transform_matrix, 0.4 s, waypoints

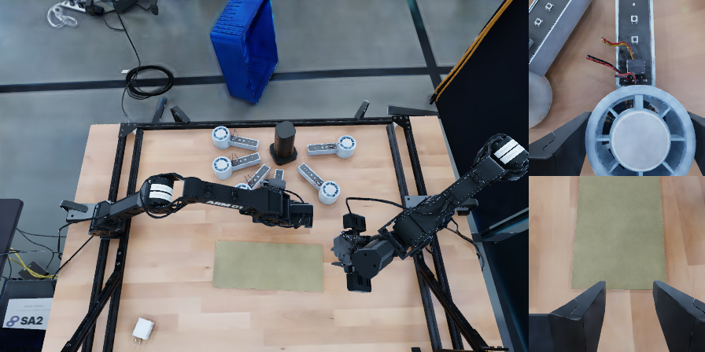R -118 -172 125, 4 56 -83, 100 -6 1, 31. L 56 -19 47, 47 -7 -88, -18 -98 -2, 59. Camera -307 14 1035, 42 -1 -91, -2 -100 0
right matrix: 0.043 0.998 0.038 -0.118 0.825 -0.057 0.562 -0.172 0.563 0.007 -0.826 0.125; gripper: 0.031
left matrix: 0.864 -0.185 0.469 0.056 -0.170 -0.983 -0.074 -0.019 0.474 -0.015 -0.880 0.047; gripper: 0.059

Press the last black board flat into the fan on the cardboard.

right matrix: 0.046 0.998 0.036 -0.118 0.823 -0.058 0.564 -0.172 0.566 0.004 -0.825 0.126; gripper: 0.032
left matrix: 0.866 -0.171 0.470 0.056 -0.154 -0.985 -0.076 -0.020 0.476 -0.006 -0.880 0.042; gripper: 0.080
